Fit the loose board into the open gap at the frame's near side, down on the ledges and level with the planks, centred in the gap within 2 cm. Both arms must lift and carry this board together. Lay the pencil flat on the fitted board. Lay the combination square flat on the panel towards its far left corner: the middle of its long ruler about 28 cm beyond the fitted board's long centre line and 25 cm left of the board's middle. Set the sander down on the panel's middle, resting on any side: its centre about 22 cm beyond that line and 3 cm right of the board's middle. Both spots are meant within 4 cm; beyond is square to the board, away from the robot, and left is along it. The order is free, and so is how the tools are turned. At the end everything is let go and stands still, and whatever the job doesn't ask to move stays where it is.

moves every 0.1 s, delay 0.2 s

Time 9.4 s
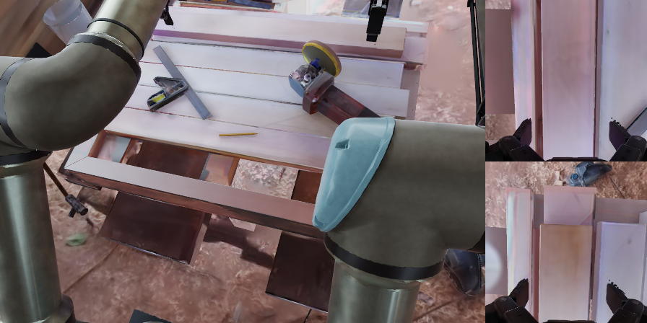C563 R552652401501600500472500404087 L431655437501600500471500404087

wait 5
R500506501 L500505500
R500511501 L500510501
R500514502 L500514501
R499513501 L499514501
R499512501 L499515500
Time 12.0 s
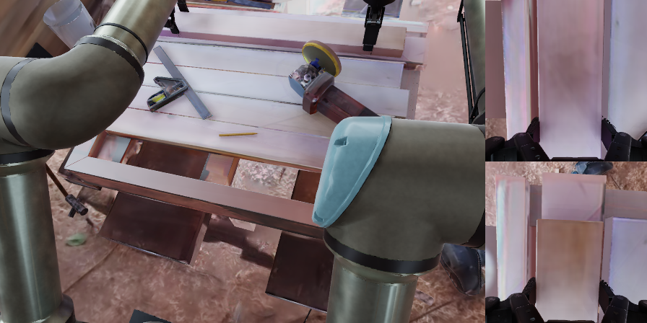C563 R551661402501600499472499404069 L431663437502600500471500404069

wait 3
R500493500 L500495500
R501487500 L500489500
R500483500 L500483500
R500484500 L500483500
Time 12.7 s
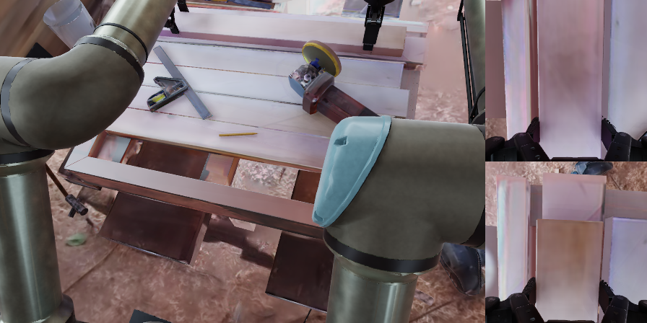C563 R551660402501600499472499404069 L431662437502600499471500404069

R501489500 L500489500
R501494500 L500494500
R501497500 L500497501
R500497500 L500497501
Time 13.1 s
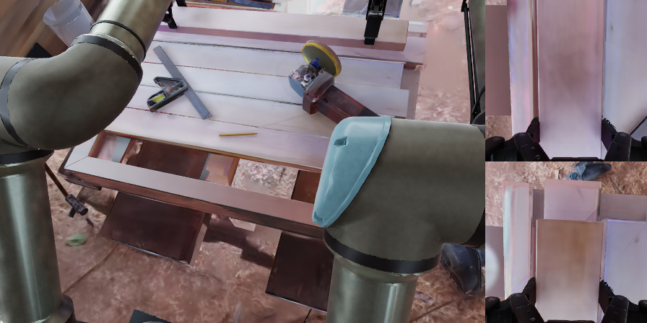C563 R551656402501600499472499404069 L431658437502600499471500404069

R500498500 L500498500
hold
hold
hold
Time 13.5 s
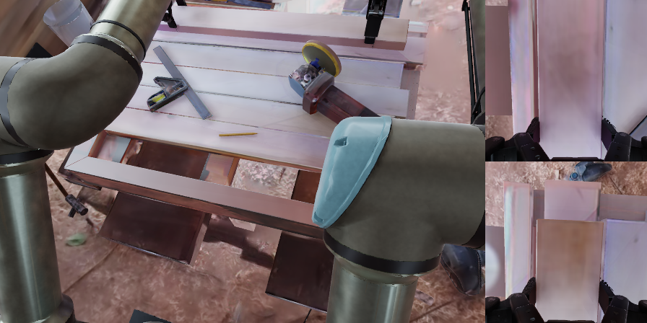C563 R551656402501600499472499404069 L431658437502600499471500404069

hold
R500495498 L500493498
R499489496 L499488496
R499485495 L499483495
R499486495 L499485495
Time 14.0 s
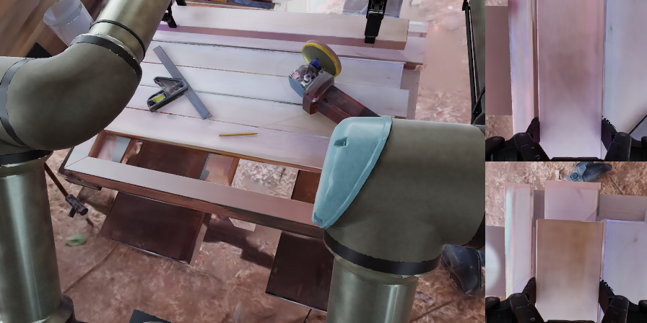C563 R551654402501600499472500404069 L431656437502600500471500404069

R499485495 L499484496
R499485495 L499484495
R499484494 L498484495
R499485495 L499485495
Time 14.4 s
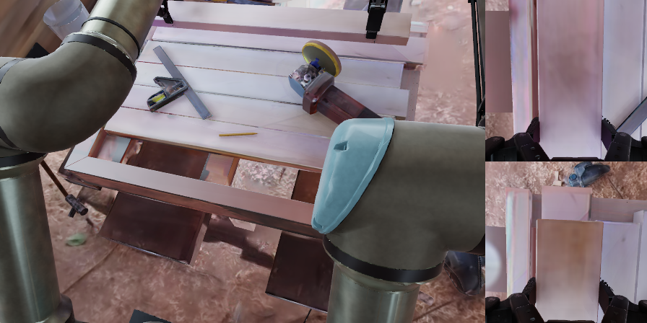C563 R551649400501600499472499404069 L431651435502600499471500404069

R499485495 L498484495
R499485495 L498484495
R499484495 L498483495
R499485495 L499484496
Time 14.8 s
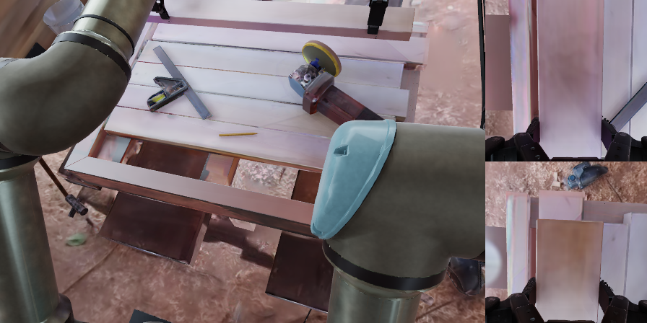C563 R550644398501600499472499404069 L430646433502600499471500404069

R499485495 L498484495
R498485494 L498484494
R498484494 L498483494
R498486494 L498486494
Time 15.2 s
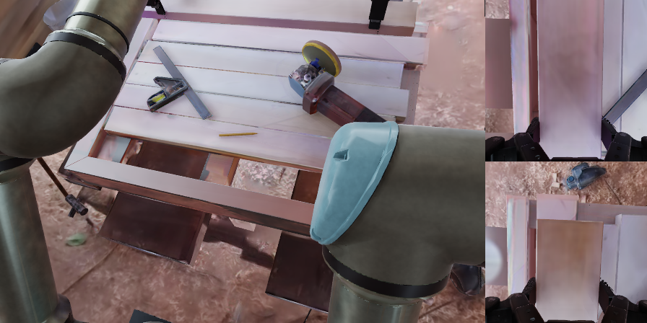C563 R550638396501600499472499404069 L430640431502600500471500404069

R498488492 L498487493
R497489489 L497488490
R497490487 L496489487
R497491488 L496491488
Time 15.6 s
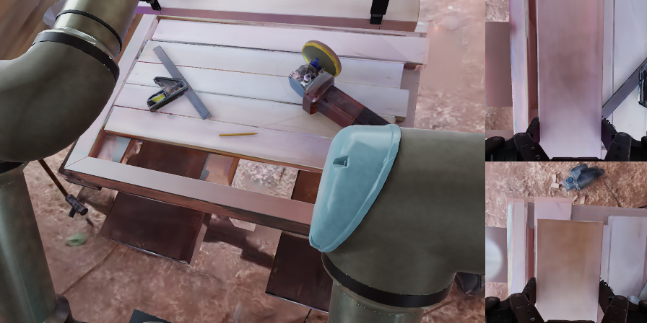C563 R549633393501600499472500404069 L429635428502600500471500404069

R497494487 L496494488
R496497486 L496496487
R496498484 L496498484
R496498486 L496498486
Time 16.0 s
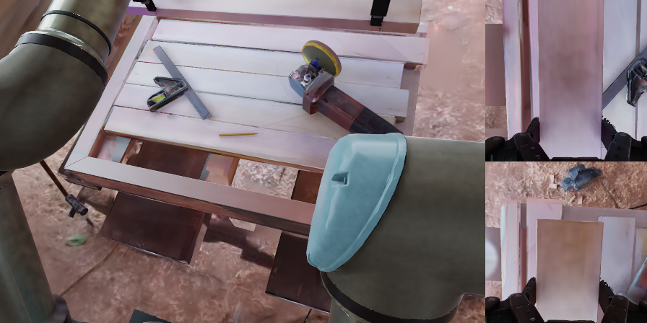C563 R548631388501600499472499404069 L428633423502600499471500404069

R497499485 L496498486
R496499485 L496498486
R496500484 L495499484
R496500485 L495499485
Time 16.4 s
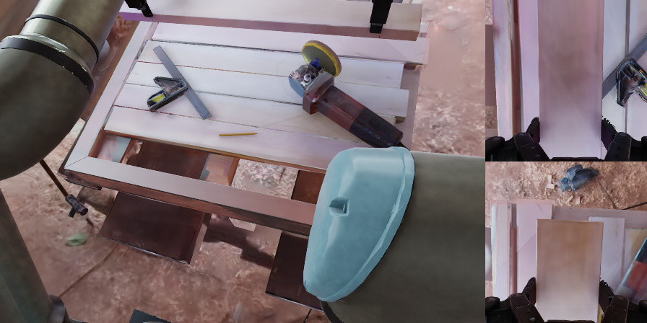C563 R547630383501600499472499404069 L426632418502600499471500404069

R496500485 L496500486
R496500485 L496499485
R496500484 L496499485
R496500485 L496499485
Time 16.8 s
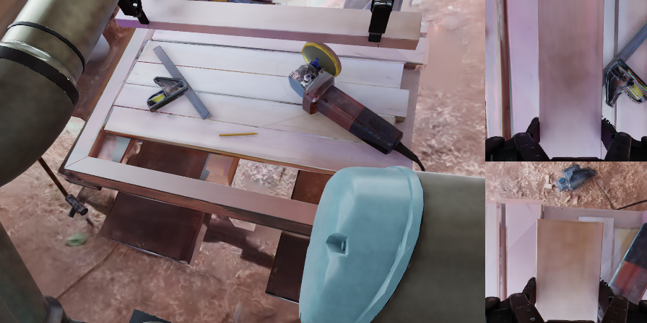C563 R545630378501600499472499404069 L425632412502600499471500404069

R497500485 L496499486
R496500485 L496499485
R496500484 L496499485
R496500485 L496500486
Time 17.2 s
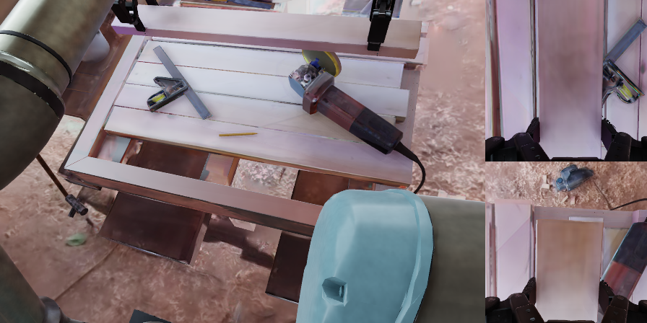C563 R544630371501600499472499404069 L423632406502600499471500404069

R496500485 L496500486
R496500485500500499490 L495500485
R496501484 L495500484
R497501485 L496501486
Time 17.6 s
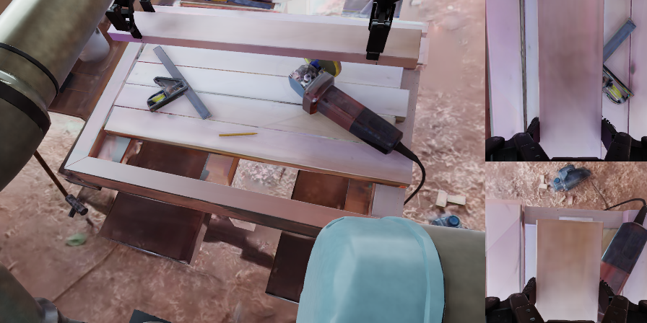C563 R542630367501600499472500404069 L422632401502600499471500404069

R497502485 L496502486
R497502485 L496502485
R496503484 L495502484
R497502486 L496502486
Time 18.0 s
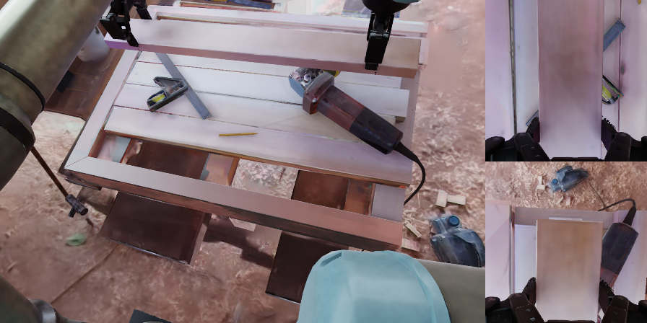C563 R541630361502600499472500404069 L421633396502600499471500404069

R497503486 L496503486
R497504485 L496504486
R496505484 L495504484
R496504486 L496503486
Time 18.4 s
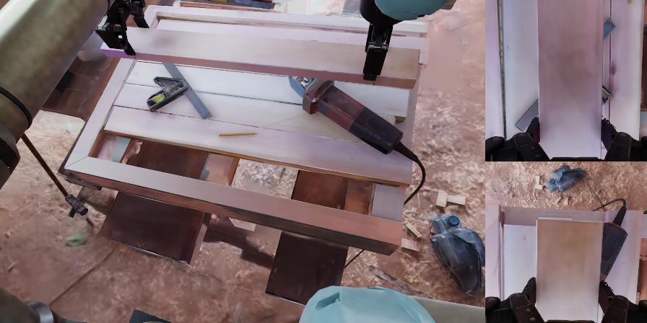C563 R540631356502600499472500404069 L420634391502600500471500404069

R497504486 L496503486
R497504485 L496503486
R496504484 L496504485
R496504486 L496504486
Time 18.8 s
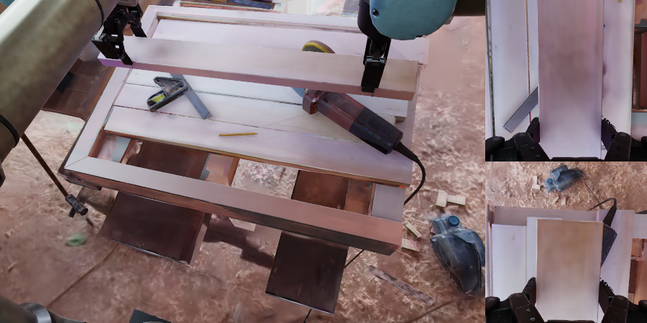C563 R538633350502600499472500404069 L418635385502600500471500404069

R497504486 L496504486
R497504485 L496504486
R496504484 L496504485
R496504486 L496504486
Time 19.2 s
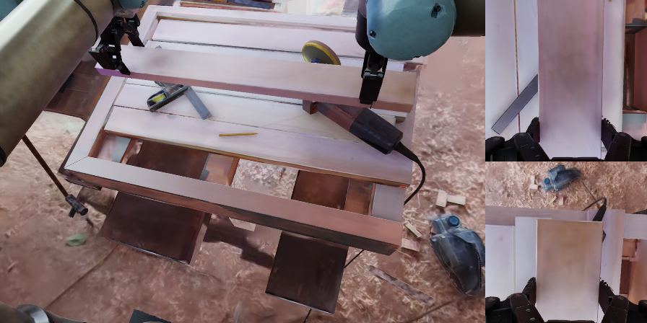C563 R537634344502600499472500404069 L417636379502600500471500404069

R496505486 L495504486
R497505486 L496504486
R497506484 L496505485
R497505486 L496505486
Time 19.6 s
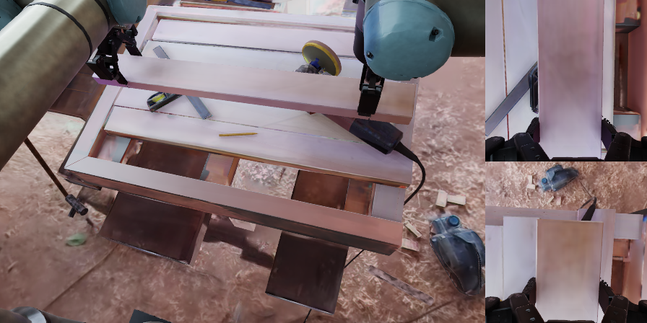C563 R536635340502600499472500404069 L415638375502600500471500404069

R497505486 L496505486
R496505486 L495505486
R497506485 L496505486
R497506486 L496505487
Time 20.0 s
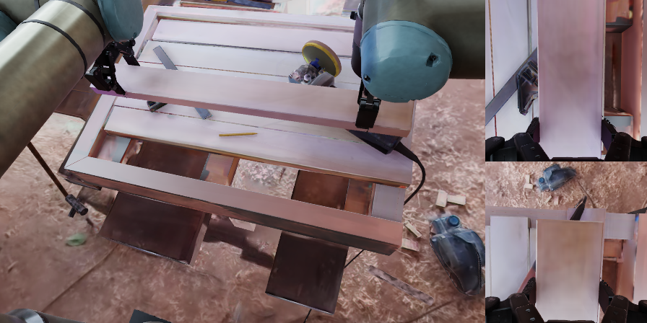C563 R534637334502600499472500404069 L414640369502600500471500404069

R497506486 L496505487
R497506485 L496506486
R497506485 L495506485
R497506486 L496506487
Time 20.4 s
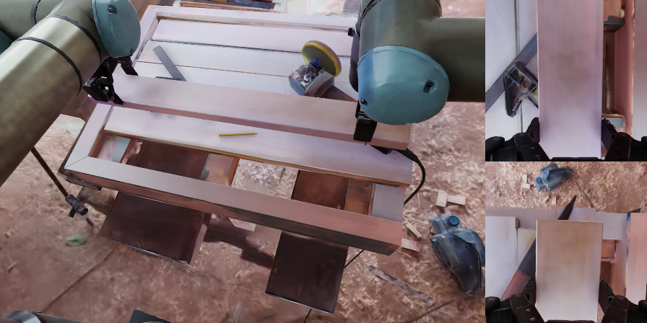C563 R533639330502600499472500404069 L413641364502600500471500404069

R497506487 L496506487
R497507486 L496507487
R497508486 L496508486
R497508487 L496507487500499500490
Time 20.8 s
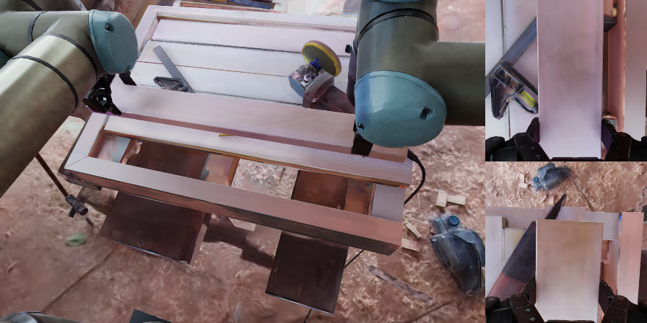C563 R532641324502600499472500404069 L411644359502600500471500404069

R497509488 L496508488
R497510488 L496509488
R497511487 L497511488
R498510488 L497510489
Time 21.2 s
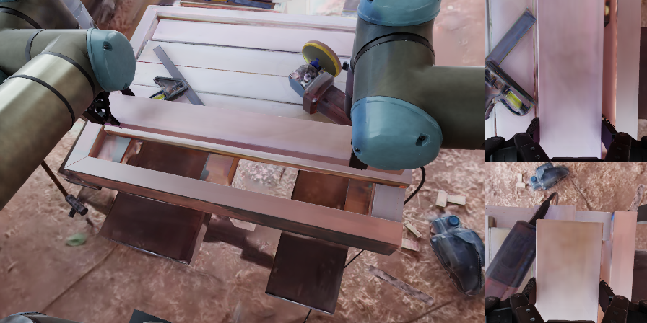C563 R530644320502600499472500404069 L410646355502600500472500404069

R498510489 L497510491
R498511491 L497510492
R498511491 L497510492
R499510492 L497509493
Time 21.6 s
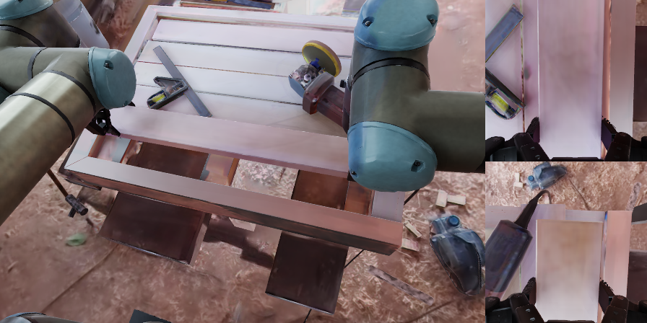C563 R530647316502600499472500404069 L409650351502600500472500404069

R499508493 L498508494
R499506495 L498506496
R499506495 L498505496
R499506496 L498505496
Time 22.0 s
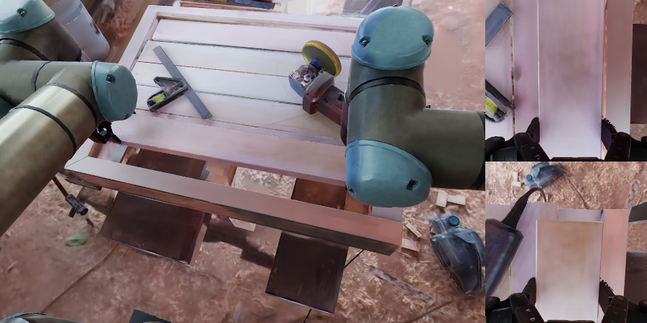C563 R529650314502600499472500404069 L409653348502600499472500404069

R499507495 L498506496
R499506496 L498506497
R500506496 L499505497
R500505496 L499504497
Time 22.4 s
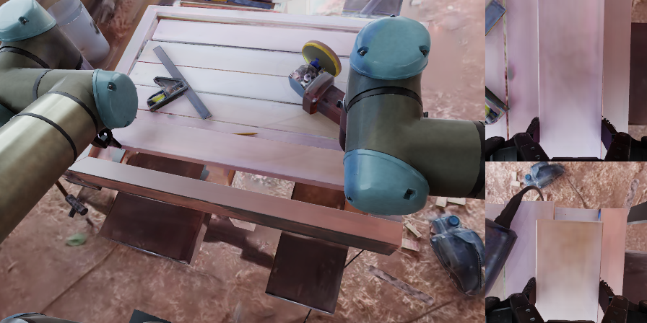C563 R528652312502600499472500404069 L408655347502600500472500404069

R500504496 L499504497
R500504497 L499504498
R500504497 L499503498
R500504498 L499503498
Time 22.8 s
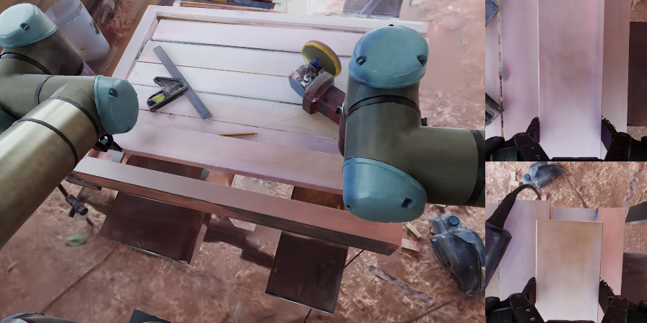C563 R528653311502600499472500404069 L408656346502600500472500404069

R500503497 L499502498
R500503498 L499503499
R500503498 L499502499
R500503499 L499502500
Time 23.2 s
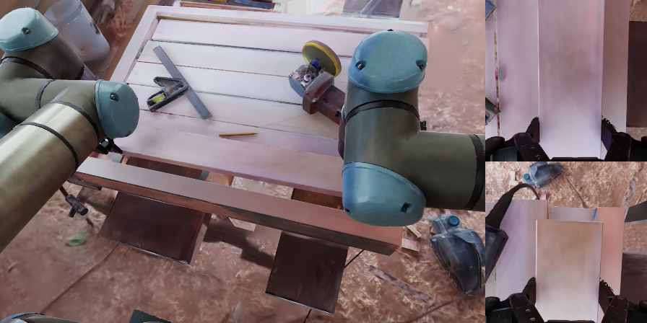C563 R528654310502600500472500404069 L408657345502600500472500404069

R500503498 L499502499
R500503498 L499502499
R500503498 L499503498
R500503498 L499502499
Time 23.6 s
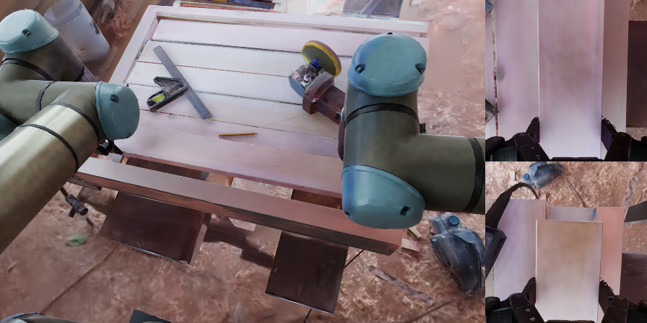C563 R528655310502600499472500404069 L408658344502600500472500404069

R500503498 L499502499
R500503498 L499502499
R500503498 L499503499
R500502498 L499502499
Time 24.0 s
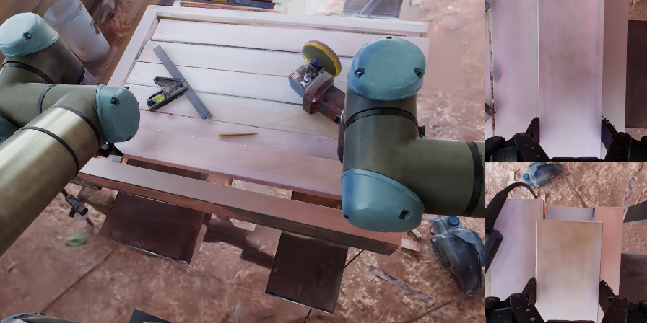C563 R528656309502600500472500404069 L408658344502600500472500404069

R500502499
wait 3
R500504498 L499503500
R500507497 L499506500
R500509497 L500509500
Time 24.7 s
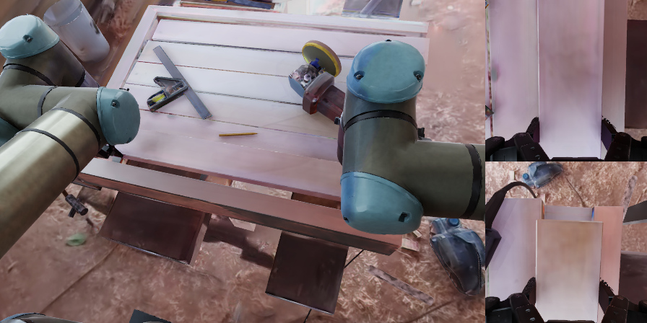C563 R528656309502600500472500404069 L408659344502600500472500404069

R500510499 L500510501
R501510500 L500510501
R501510500 L500510501
R501508500 L500508500
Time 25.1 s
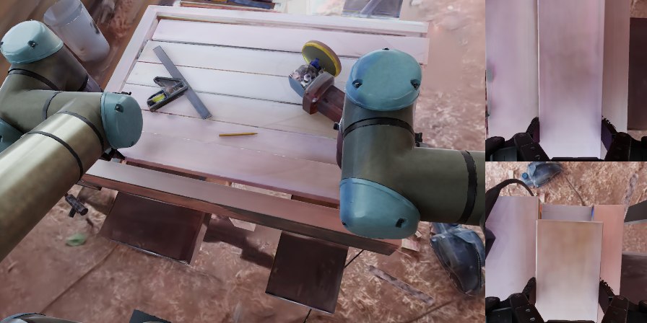C563 R528659308502600500472500404069 L408662344502600500472500404070

R501508500 L500508500
R501507500 L500507500
R501507500 L500507501
R501506500 L500506501
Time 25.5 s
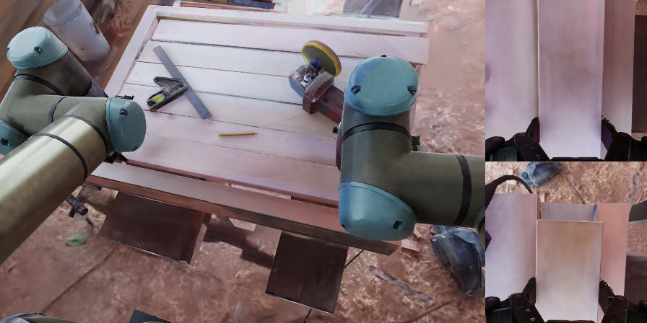C563 R528662309502600500472500404069 L408665343502600500472500404070

R501506501 L500505501
R501505500 L500504500
R501504500 L500504500
R501502500500500499518 L500503500499500500518
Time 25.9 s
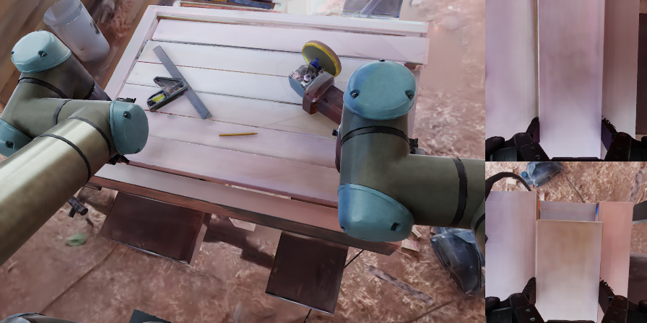C563 R528664309502600500472500404069 L408667344502600500472500404070

R501501500500500499518 L500502500499500500518
R501500500500500499518 L500500500500500500518
R499501500500500500514 L500500500500500499515
R499501500
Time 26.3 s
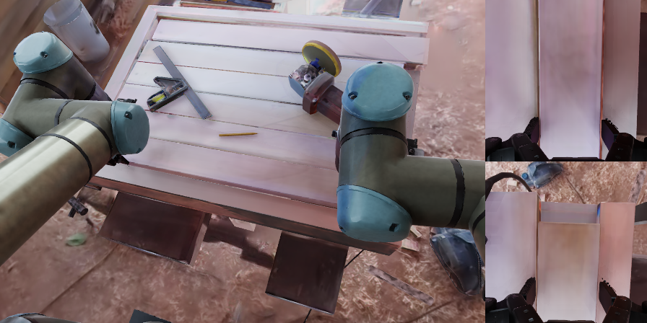C563 R528664309503600500472500404087 L407667344502600499472500404086

hold
hold
hold
hold
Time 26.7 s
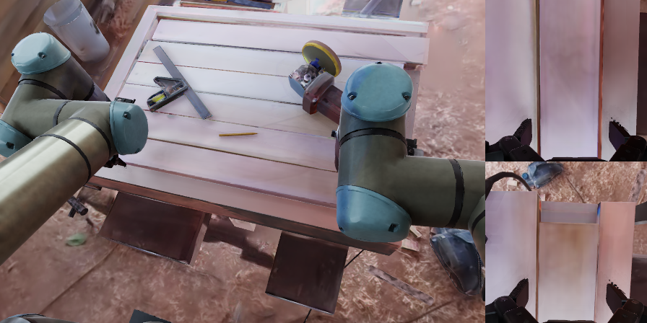C563 R528665309503600500472500404087 L407667343503600499472500404087

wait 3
R500494500 L501494500
R500488500 L501488500
R500482500 L500483501
R500482500 L500483501
R500482500 L500483500
R500482501 L500483500
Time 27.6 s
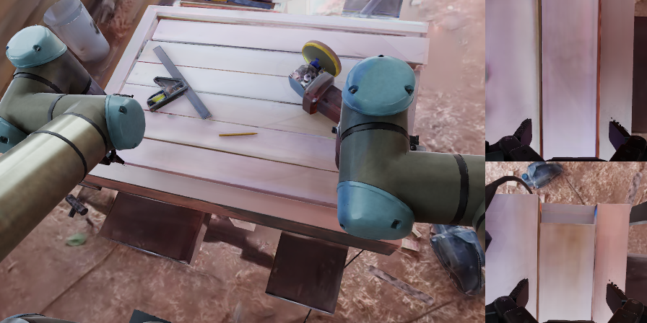C563 R528660309503600499472500404087 L408663344503600499472500404087

R500482501 L500482500
R500484501 L500485500
R500490500 L500491500
R500496500 L500497500
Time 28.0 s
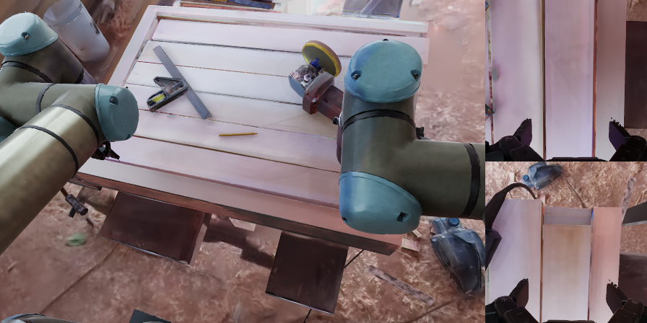C563 R528654309503600499472500404087 L408657344503600499472500404087

hold
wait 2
R495498507
R480495525500497500500
R457492548500493500500
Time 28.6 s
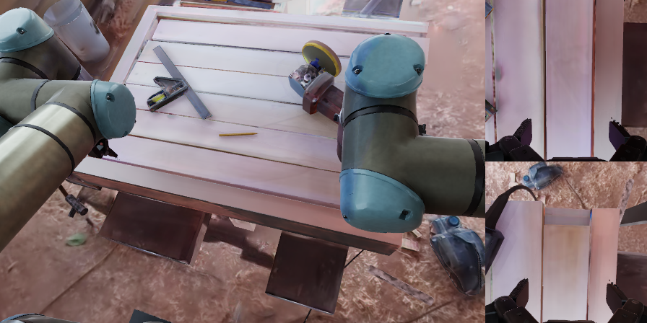C563 R528653309503600500472500404087 L408656344503600499472500404087

R432493566499490501500
R411498572499488501500
R397505568499488500500
R395512555500489500500
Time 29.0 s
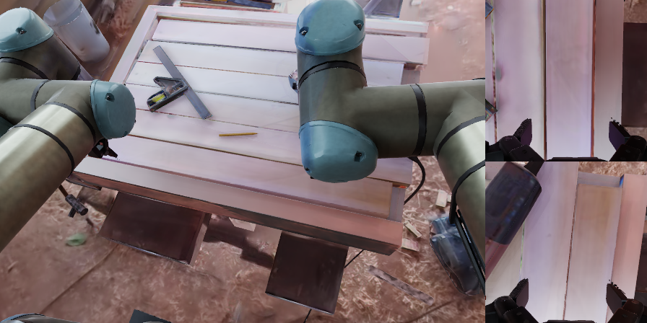C563 R507651330502600499482500402087 L408656344503600499472500404087

R408514539500491500500
R437512522500494500500
R470506509500497500500
R492502502
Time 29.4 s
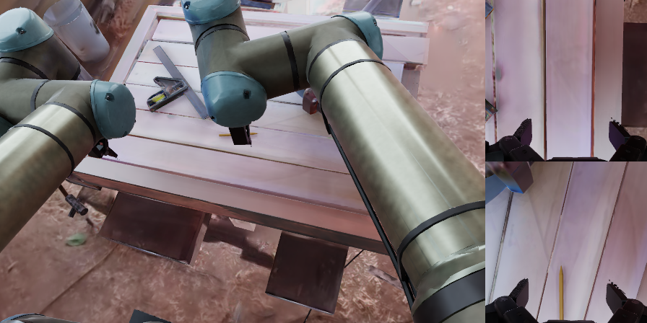C563 R473655346502600500494500400087 L408656344503600499472500404087

hold
hold
hold
R501506500500500500465
R501511500500500500465
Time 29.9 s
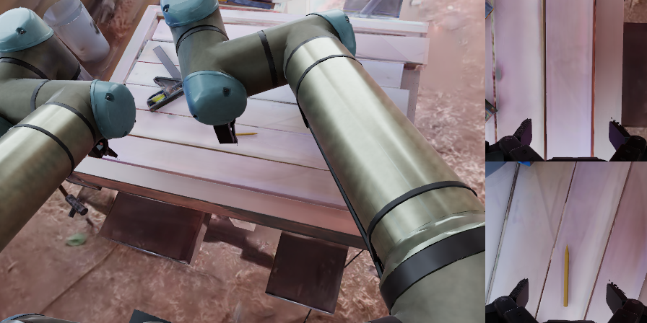C563 R472655347502600500495500400087 L408656344503600499472500404087

R501515500499500500466
R501513501499500500482
R501512501
R500508501
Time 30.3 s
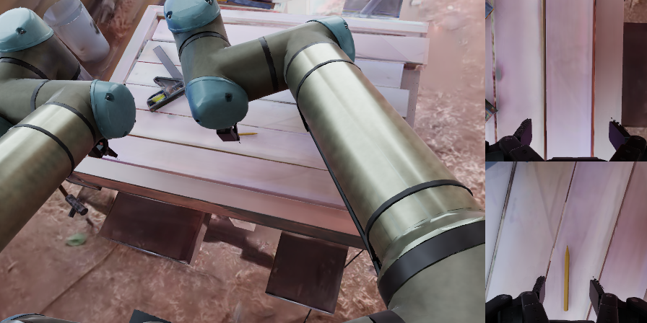C563 R472660347502600499495499400052 L408656344503600499472500404087

R500508500
R500508500
R501508499
R501508499
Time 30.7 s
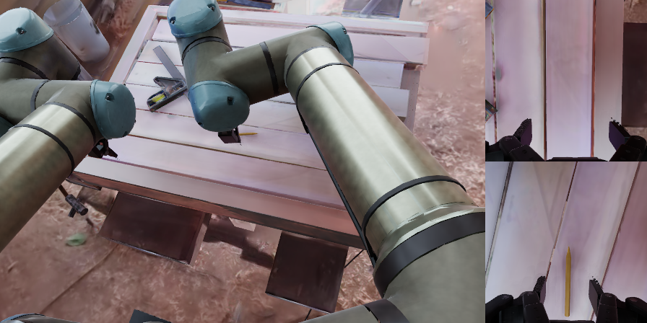C563 R472662347502600499495499400052 L408656344503600499472500404087

R501507499
R500505500
R500503500
R500501500500499500460
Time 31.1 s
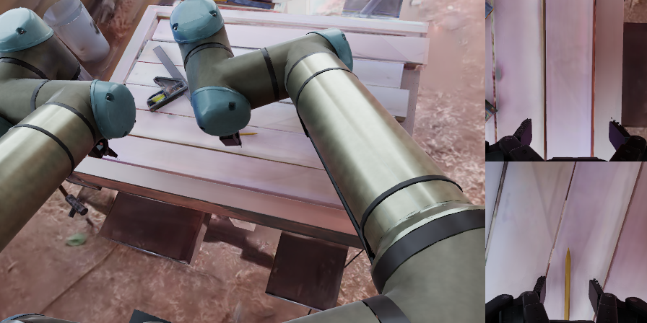C563 R472664347502600499495499400052 L408656344503600499472500404087

R500501500500499500460
R500501500500499500460
R501501500500500500465
R501501500500500500481
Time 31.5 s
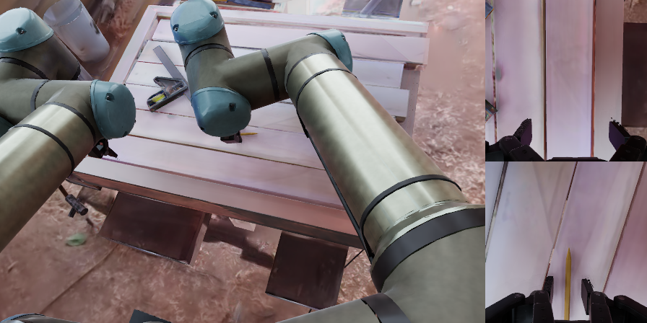C563 R472664347502600499495499400018 L408656344503600499472500404087

R500500500500500500488
R500500500500500500494
R500500500500500500494
R501500500500500500494
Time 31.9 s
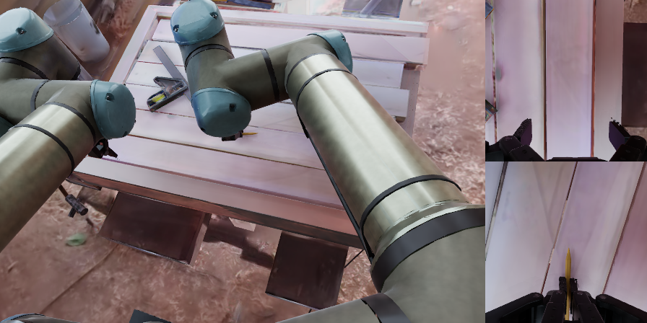C563 R472664347502600499496499400005 L408656344503600499472500404087

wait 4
R500494500
R500488500
R500482500
R500486500
R500492501
R500497501
R500498501
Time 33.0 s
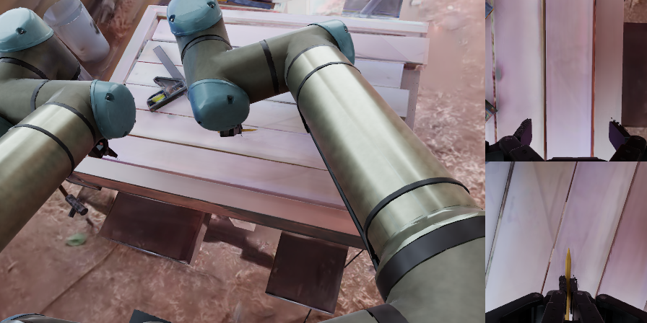C563 R472660347502600499496499400005 L408656344503600499472500404087

hold
hold
R505498495
R517497481500501500494
R532496461
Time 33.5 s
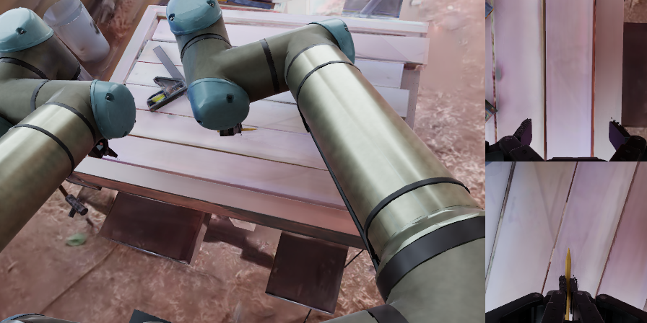C563 R472659347502600499496499400005 L408656344503600499472500404087

R542498446500502500494
R544500439500502500494
R538504444
R525504460500501500494
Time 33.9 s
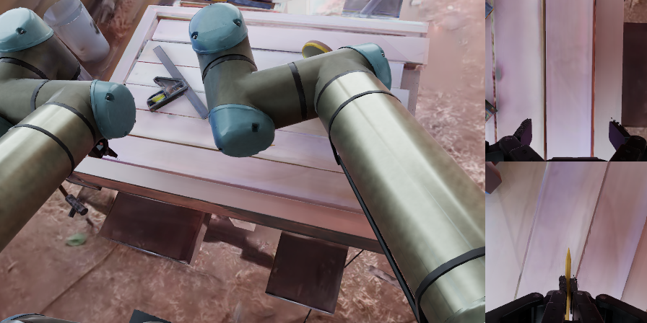C563 R485659330502600499493499400005 L408656344503600499472500404087

R511502481
R503500495
hold
hold
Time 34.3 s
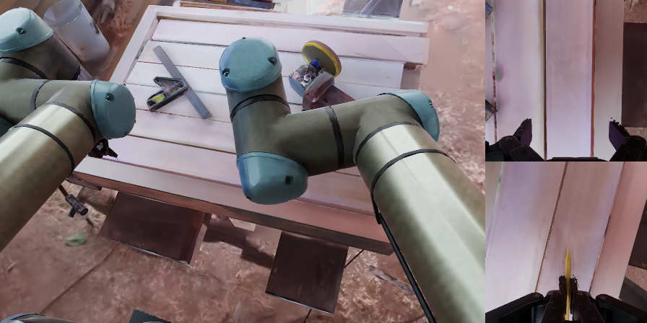C563 R491659320502600499493499400005 L408656344503600499472500404087

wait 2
R500507500
R500512500
R500513500
R500509500
R500506500
